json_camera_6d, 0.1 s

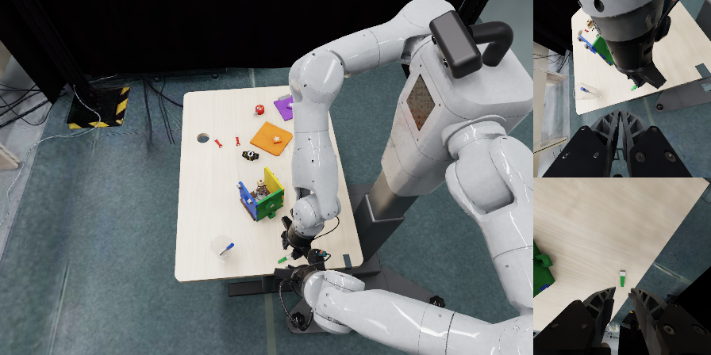R 64 227 1032, -22 60 77, 50 75 -44, 26. L 59 247 891, -30 4 95, 90 34 27, 0. Camera 1071, 0 -50 -86
{"right": {"position": [0.064, 0.227, 1.032], "rotation": [0.840, -0.289, 0.458, 0.497, 0.750, -0.438], "gripper": 0.026}, "left": {"position": [0.059, 0.247, 0.891], "rotation": [0.314, -0.939, 0.138, 0.899, 0.341, 0.274], "gripper": 0.000}}

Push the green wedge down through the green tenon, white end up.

{"right": {"position": [0.062, 0.227, 1.031], "rotation": [0.840, -0.286, 0.461, 0.496, 0.750, -0.438], "gripper": 0.026}, "left": {"position": [0.059, 0.246, 0.891], "rotation": [0.314, -0.939, 0.137, 0.900, 0.341, 0.273], "gripper": 0.000}}
